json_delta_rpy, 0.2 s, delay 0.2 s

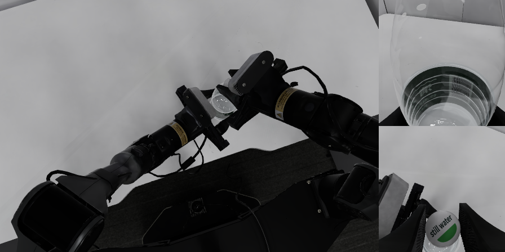R 268 -119 249, 62 43 -66, 56 -83 0, 30. L 262 -120 116, 31 -88 -36, -94 -33 1, 59. Camera 106 11 864, 17 -5 -98, -30 -95 0

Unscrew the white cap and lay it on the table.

{"right": {"position": {"x": -0.7, "y": 0.3, "z": 0.2}, "rotation": {"roll": 0.2, "pitch": -0.1, "yaw": 6.8}, "grip": 0.00}, "left": {"position": {"x": -0.3, "y": -0.3, "z": 0.3}, "rotation": {"roll": 0.0, "pitch": -0.4, "yaw": -4.4}, "grip": 0.18}}
